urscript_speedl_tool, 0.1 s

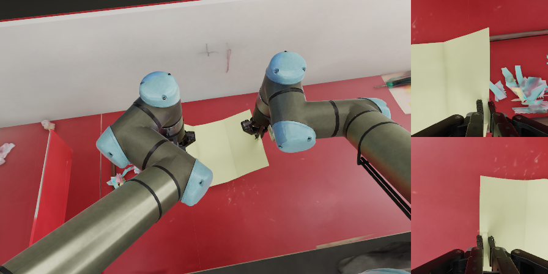R 162 727 412, -2 100 7, -97 0 -24, 9. L -93 727 358, -1 100 7, -99 -1 -13, 9. Camera 859, 0 88 48, 100 0 0

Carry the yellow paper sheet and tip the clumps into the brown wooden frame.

speedl(in_tool([0.026, -0.046, 0.026, 0.00, 0.04, 0.03]), a=5) # right
rq_move(255) # right
speedl(in_tool([0.021, -0.042, 0.024, 0.00, 0.03, 0.01]), a=5) # left
rq_move(254) # left
